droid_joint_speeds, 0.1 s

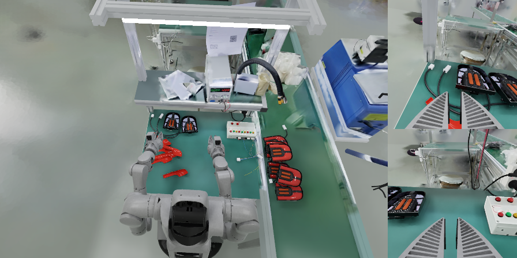R joints -86 3 -16 -148 -4 -75 -8, 530 -122 126, 85 8 -53, 9 -100 0, 20. L joints 85 2 -10 -147 -28 74 15, 539 242 118, 84 -4 -54, 5 -99 15, 20. Camera -165 -12 1384, 51 2 -86, 5 -100 1

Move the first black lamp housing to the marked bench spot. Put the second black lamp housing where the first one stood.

[0.37, 0.14, -0.06, 0.45, 0.00, -0.02, -0.05, 0.83, -0.43, 0.08, 0.17, 0.39, 0.09, 0.10, 0.09, 0.83]
